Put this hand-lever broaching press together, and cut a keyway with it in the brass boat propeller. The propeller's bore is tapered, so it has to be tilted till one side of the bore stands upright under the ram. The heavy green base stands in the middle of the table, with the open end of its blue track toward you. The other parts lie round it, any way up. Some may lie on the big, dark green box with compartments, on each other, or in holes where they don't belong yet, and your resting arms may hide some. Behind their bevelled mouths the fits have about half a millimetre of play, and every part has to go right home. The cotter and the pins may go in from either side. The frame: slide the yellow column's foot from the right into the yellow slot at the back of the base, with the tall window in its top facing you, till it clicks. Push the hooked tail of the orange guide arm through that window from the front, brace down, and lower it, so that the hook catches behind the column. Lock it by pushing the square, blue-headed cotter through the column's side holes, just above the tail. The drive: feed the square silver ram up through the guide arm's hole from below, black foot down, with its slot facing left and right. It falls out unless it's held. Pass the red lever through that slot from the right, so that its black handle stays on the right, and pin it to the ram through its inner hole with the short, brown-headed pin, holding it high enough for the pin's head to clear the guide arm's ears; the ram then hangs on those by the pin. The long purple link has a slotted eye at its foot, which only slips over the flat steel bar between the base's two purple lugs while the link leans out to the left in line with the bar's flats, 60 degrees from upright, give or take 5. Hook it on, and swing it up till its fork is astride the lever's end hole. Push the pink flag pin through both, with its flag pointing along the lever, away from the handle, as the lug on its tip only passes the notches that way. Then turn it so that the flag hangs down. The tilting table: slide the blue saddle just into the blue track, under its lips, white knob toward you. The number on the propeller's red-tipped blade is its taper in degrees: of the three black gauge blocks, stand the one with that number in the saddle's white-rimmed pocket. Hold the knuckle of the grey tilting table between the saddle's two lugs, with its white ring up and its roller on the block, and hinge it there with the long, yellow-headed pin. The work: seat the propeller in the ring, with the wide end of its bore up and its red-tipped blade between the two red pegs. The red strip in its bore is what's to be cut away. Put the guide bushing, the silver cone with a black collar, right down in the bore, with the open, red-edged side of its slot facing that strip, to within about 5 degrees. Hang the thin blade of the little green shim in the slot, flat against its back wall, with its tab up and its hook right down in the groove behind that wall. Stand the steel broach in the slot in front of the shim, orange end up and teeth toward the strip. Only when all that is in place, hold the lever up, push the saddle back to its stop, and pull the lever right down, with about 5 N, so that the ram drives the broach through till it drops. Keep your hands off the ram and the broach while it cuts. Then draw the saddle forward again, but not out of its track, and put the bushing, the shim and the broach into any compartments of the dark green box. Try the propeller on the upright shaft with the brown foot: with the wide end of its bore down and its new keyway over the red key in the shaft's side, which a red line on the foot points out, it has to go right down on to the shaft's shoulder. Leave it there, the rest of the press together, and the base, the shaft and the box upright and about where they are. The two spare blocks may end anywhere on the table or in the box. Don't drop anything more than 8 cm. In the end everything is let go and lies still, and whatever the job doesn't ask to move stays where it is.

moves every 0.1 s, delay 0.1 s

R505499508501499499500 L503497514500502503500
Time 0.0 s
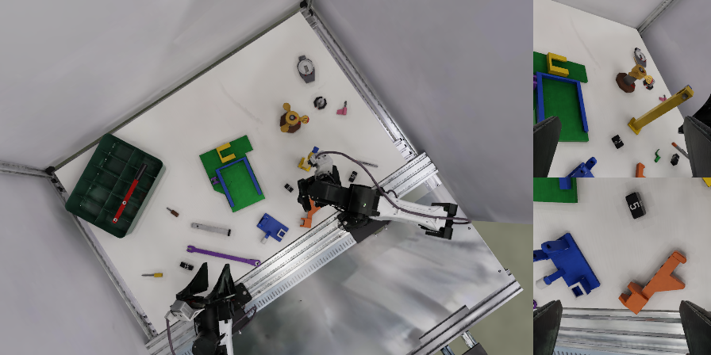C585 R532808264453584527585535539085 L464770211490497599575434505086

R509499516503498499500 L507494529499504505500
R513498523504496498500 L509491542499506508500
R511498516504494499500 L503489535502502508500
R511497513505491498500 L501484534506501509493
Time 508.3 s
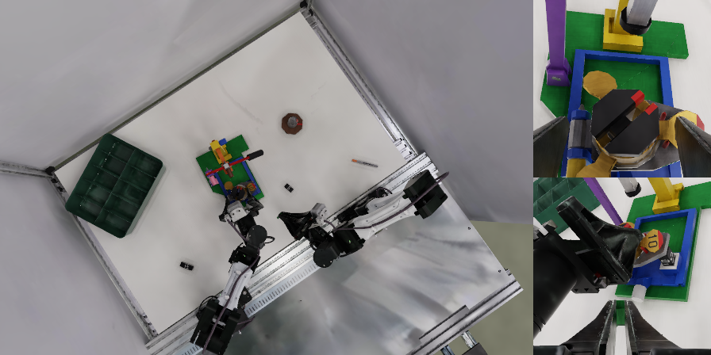C585 R511806246422510562558552564008 L475828263460524589587480545074

L501499503
L501499503
L501499502
L501499502
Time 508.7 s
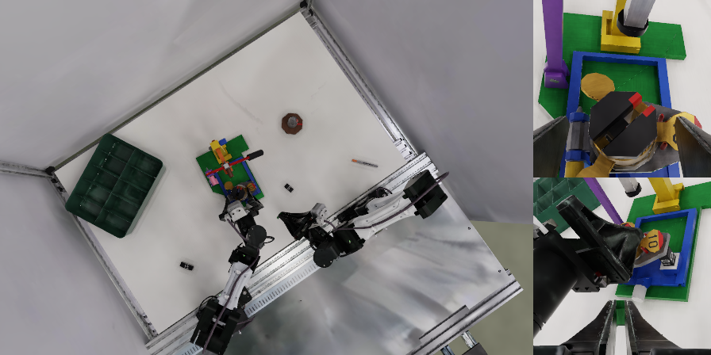C585 R511806246422510562557552564008 L475828264461524589588480544074

hold
hold
hold
hold
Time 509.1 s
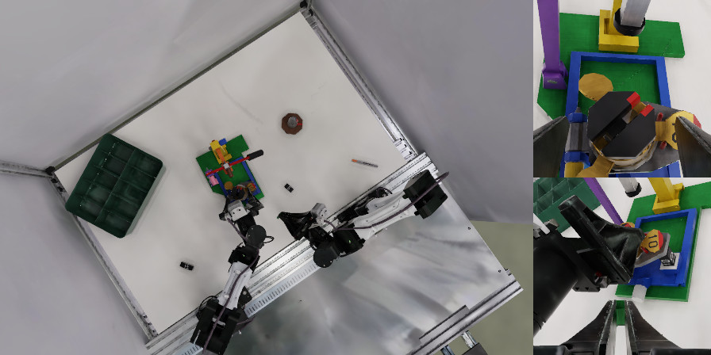C585 R511806246422510562557552564008 L476828264462524589589481542074

hold
L500499501500499499460
L500499501500499499460
L500499501500499500460
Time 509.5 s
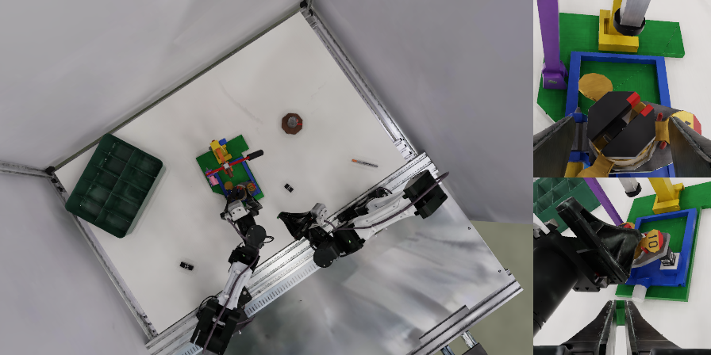C585 R511806246422510562557552564008 L476828264462524589589481542055

L500499500500499500460
L500499500500500499460
L500499500500500499460
hold
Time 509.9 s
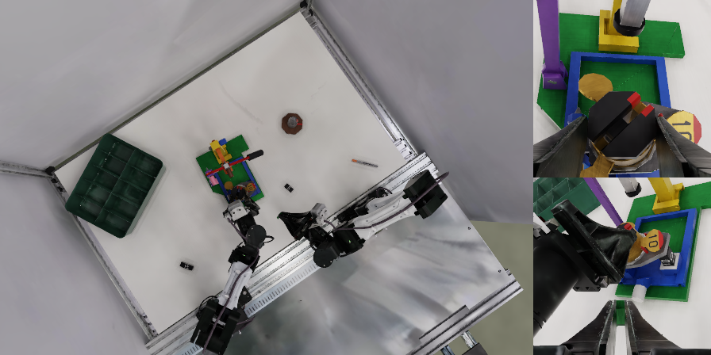C585 R511806246422510562557552564008 L476828264462524589589481543046

hold
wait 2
L500498500501505501490
L500498500502511502490
L500498500503516502490
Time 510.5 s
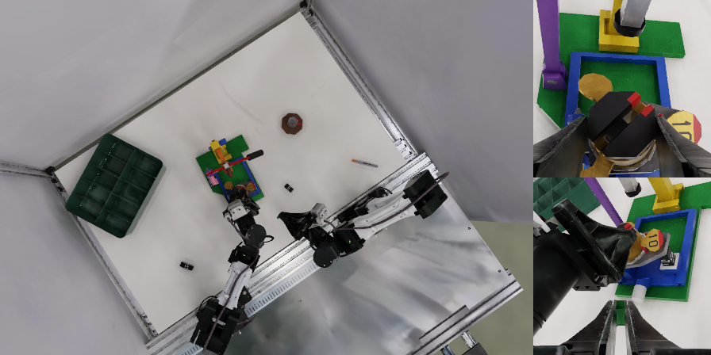C585 R511806246422510562558552564008 L475828264463524590589481542046

L501498499504520503490
L503498499504522504490
L503498498504522505490
L504499498505523505490
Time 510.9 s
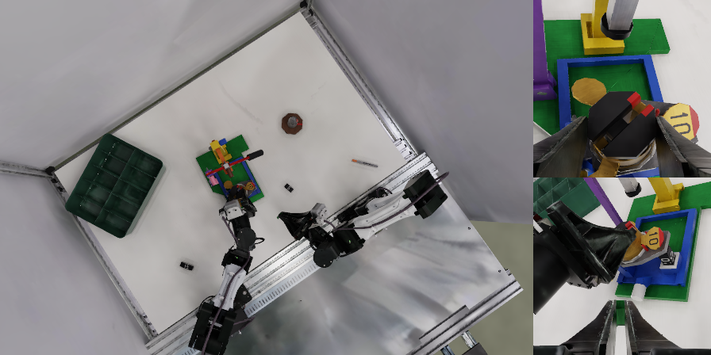C585 R511806246422510562558552564008 L475828264477523595594480527046

L504499497505523505490
L505498497505523505490
L505499496505523505490
L506499495505523506490
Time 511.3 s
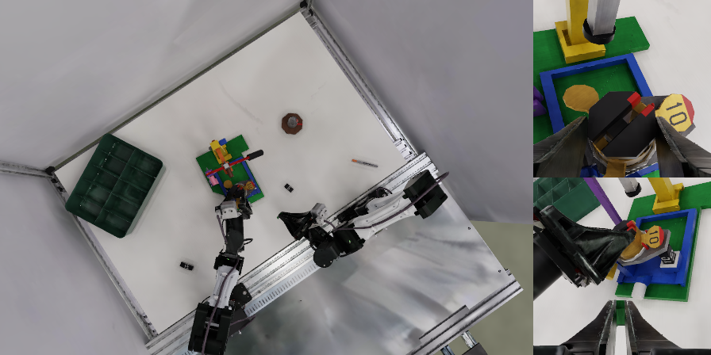C585 R511806246422510562558552564008 L475828264496520598598480508046

L506499495506523506490
L506499495506523506490
L506499496507523506490
L507501495507523506490
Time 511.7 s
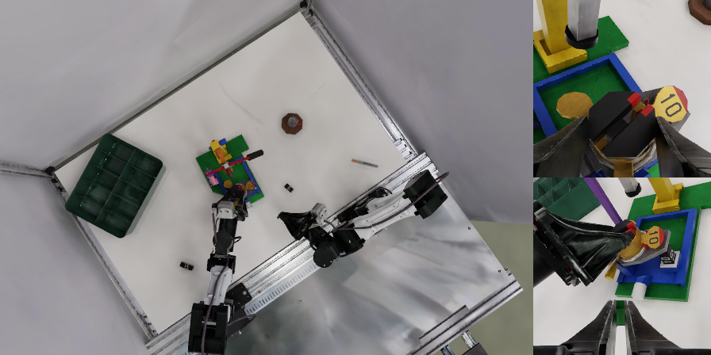C585 R511806246422510562558552564008 L476828264514518597598481489046

L507501495507522506490
L507501495506517506490
L507501496505511505490
L506501497504507504490
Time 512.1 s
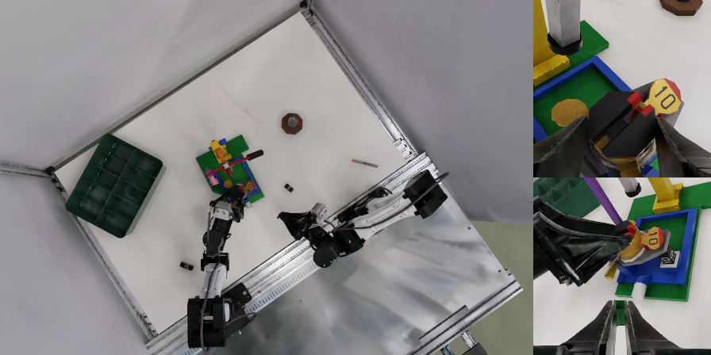C585 R511806246422510562558552564008 L476828263530514594595483473046

L505501497503505503490
L504501497503504503490
L504501497502503503490
L504501497502503502490
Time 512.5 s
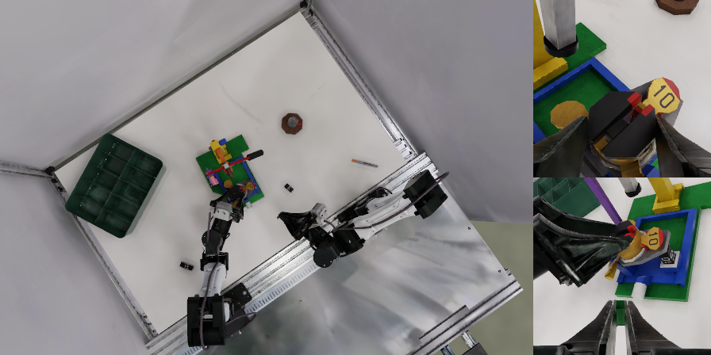C585 R511806246422510562558552564008 L476828263532513594594485470046

L503501497501502501490
L503500497
L503500497
L502500498
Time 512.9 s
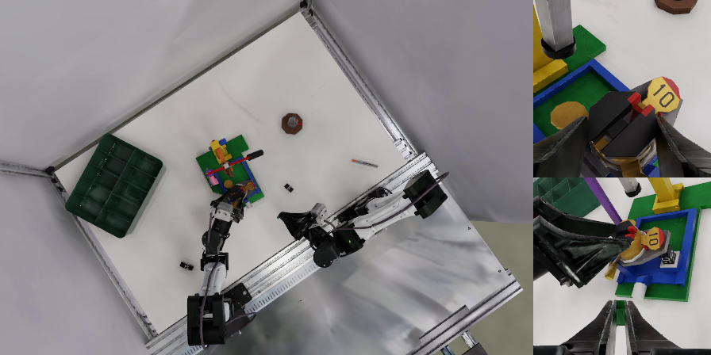C585 R511806246422510562558552564008 L476828263533513594594487469046

L501500498
hold
L501501499
L502501499
hold
L501501499500503500490
L500500499501505501490
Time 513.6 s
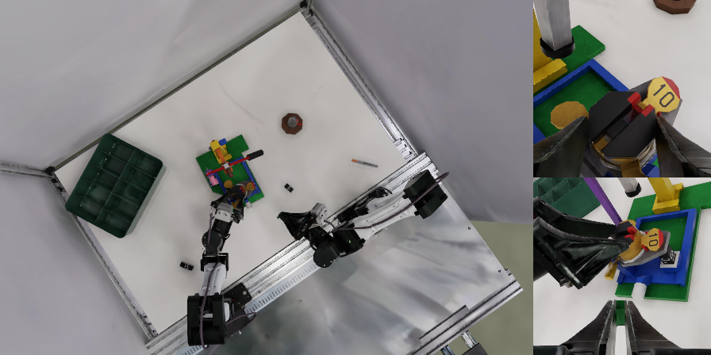C585 R511806246422510562558551564008 L476828262533512594594487468046

L501501499501505501490
L502501500500504501490
L502502500
L501502501
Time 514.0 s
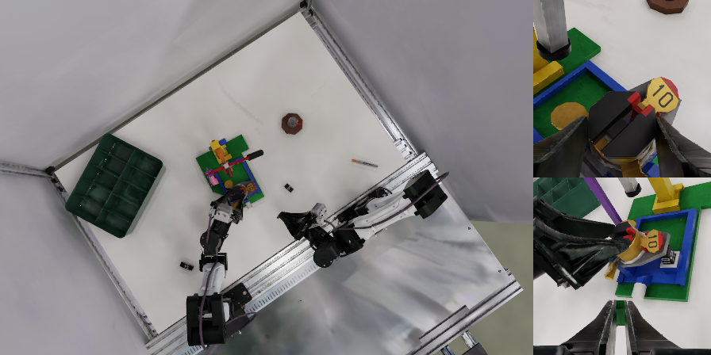C585 R511806246422510562558551564008 L476828262536511592593488465046

L501502501
L501502501
L501502501
L501502501
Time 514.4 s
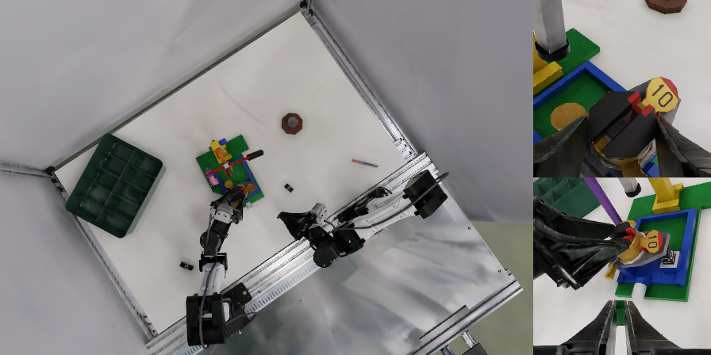C585 R511806246422510562558551564008 L477828262537511592593489464046

L500502501
L500502501
L499502501
hold
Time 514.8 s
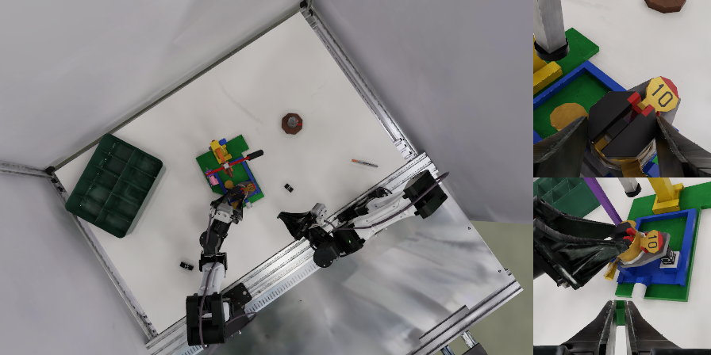C585 R511806246422510562558551564008 L477828262538512592592489464046

hold
hold
hold
L499500500500500499530
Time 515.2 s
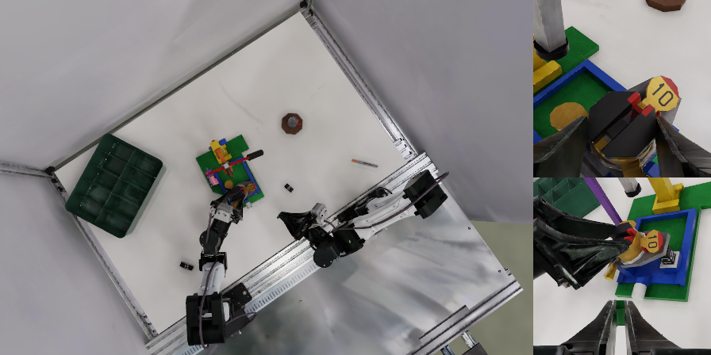C585 R511806246422510562558551564008 L477828262538512592592488464046

L499500500500500499530
L500500500500500500529
L499498501
L498497502
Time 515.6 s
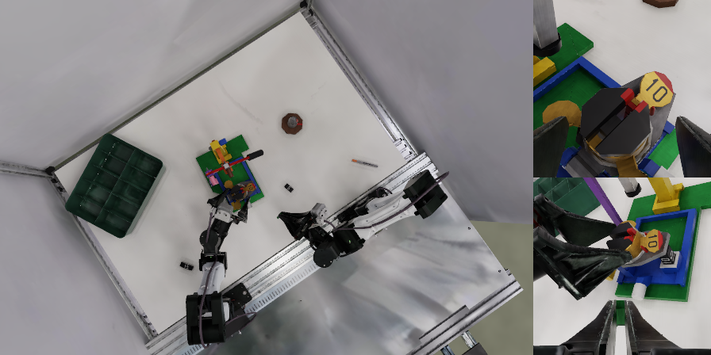C585 R511806246422510562558551564008 L477829261540513591592487462075

L497497502
L496496502
L497496502
L497497502
L498497502
L498497502
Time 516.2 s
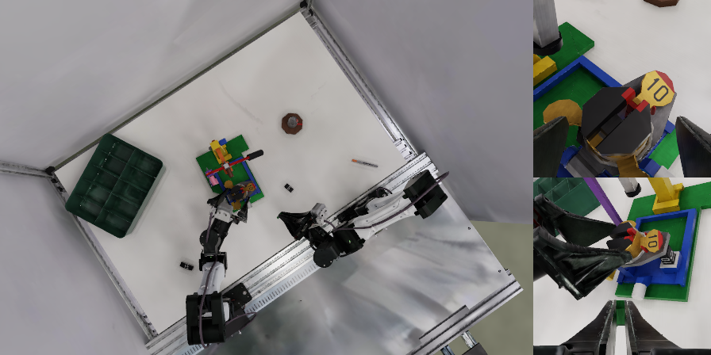C585 R511806246422510562558551564008 L477829261539513591592487462075

L499497501
L500497501
L500497501
L500497501
L500497501
L501497501
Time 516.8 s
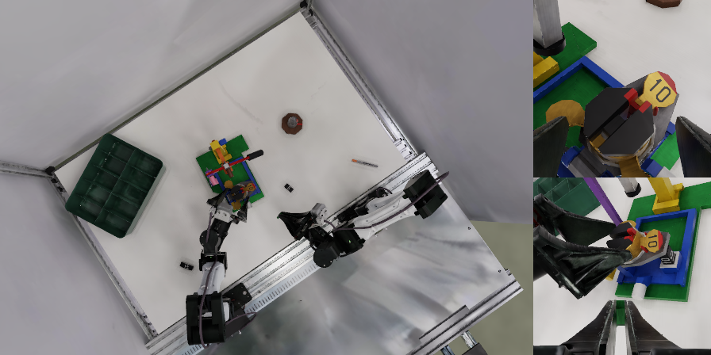C585 R511806246422510562558551564008 L477829262538513591592488463075

L501498500
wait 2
L500504495498500499500
L500509490496500499500
L498505486496500499500
L496502482497500499500
L493500476496499499500
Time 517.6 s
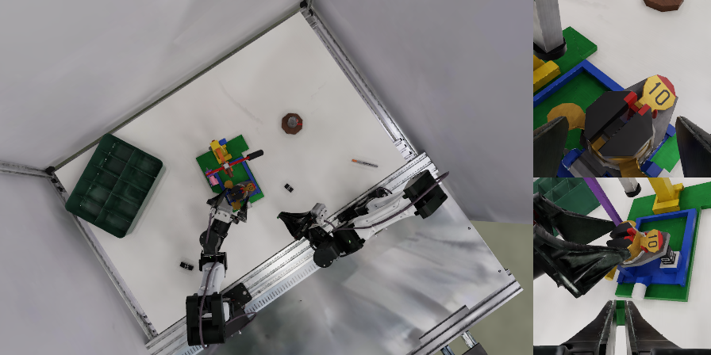C585 R511806246422510562558551564008 L477827261538511592592489463075

L491502472494500499500
L492505467492501499500
L493506465492502499500
R487492503505504497493 L497507476491504500500
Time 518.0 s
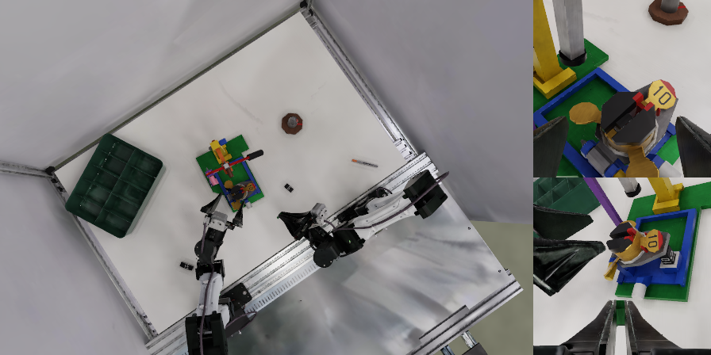C585 R511806246422510562558551564008 L472820257535507593593490466075

R475484506509508495493 L500507490490506501500
R470480507511509495493 L502510499489507501500
R463475510512511495493 L501510507487509502500
R462475512513511494493 L500512509485510503500
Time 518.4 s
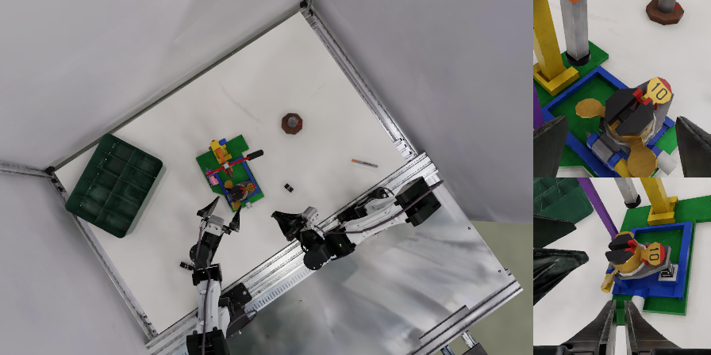C585 R505805247427509567564542564008 L471816255537509592593490464075

R466474511511510496493 L501518506484509503500
R463478513511511495493 L501510502482512503500
R463482516512512493493 L501501498481516502500
R467484514510510494493 L501498496483515501500
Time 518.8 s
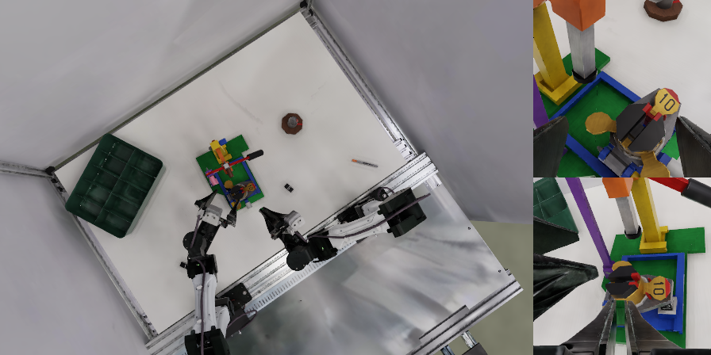C585 R495800249434505575573530562008 L469813259543517589590491458075

R465488517510511493493 L500493492482517500500
R466491521510512492493 L502499484478519498500
R469491517508511493493 L502504483479517497500
R468498519508511492493 L498499482479519496500
